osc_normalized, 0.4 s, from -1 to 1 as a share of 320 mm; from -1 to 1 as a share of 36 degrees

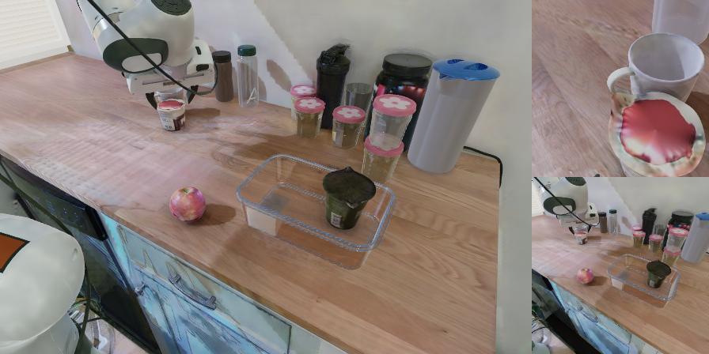R 555 257 113, 34 51 -79, 82 -57 -1, 79. Camera -9 -356 463, 69 39 -61, 49 -87 0

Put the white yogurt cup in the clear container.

[0.026, 0.033, -0.108, -0.003, 0.003, -0.001, -1.00]
